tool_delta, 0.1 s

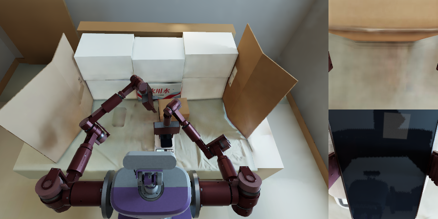R 41 1187 581, 0 100 -1, 100 0 7, 78. L -41 1108 779, 37 93 4, 11 -1 -99, 92. Camera 1245, 2 83 56, 100 -3 0

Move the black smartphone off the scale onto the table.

R508537477499501484489 L500500500500500500499
